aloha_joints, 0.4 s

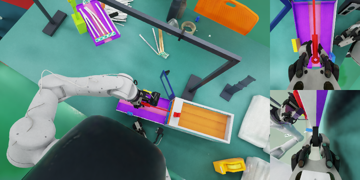R joints 76 53 -133 -100 9 -30 6, 228 1 58, 58 82 0, 0 0 -100, 19. L joints 43 -56 -32 -111 36 -16 -73, 338 23 111, 9 -45 -89, -97 -23 2, 18. Camera 198 -7 982, 20 12 -97, 52 -85 0
[0.757, -0.974, -0.557, -1.940, 0.627, -0.284, -1.265, 0.15, 1.333, 0.931, -2.322, -1.742, 0.158, -0.531, 0.106, 0.16]

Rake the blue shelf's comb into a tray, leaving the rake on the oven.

[0.661, -1.107, -0.466, -1.832, 0.636, -0.220, -1.260, 0.00, 1.335, 0.927, -2.318, -1.744, 0.160, -0.531, 0.107, 0.00]
